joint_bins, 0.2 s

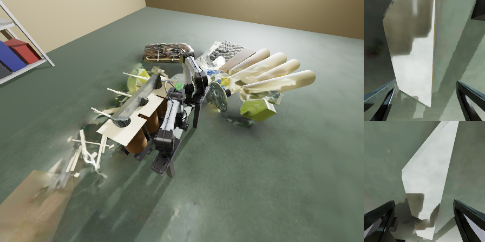R joints -46 177 58 23 -7 37, 147 -376 63, 2 16 -99, -99 -10 -3, 98. L joints -73 178 96 -6 4 11, 99 -122 66, -6 -5 -100, -99 -10 6, 98. Camera -187 459 1076, 25 -53 -81, -90 -43 0

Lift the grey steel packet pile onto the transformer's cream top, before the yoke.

125 129 131 123 125 125 255 127 133 141 120 122 128 255
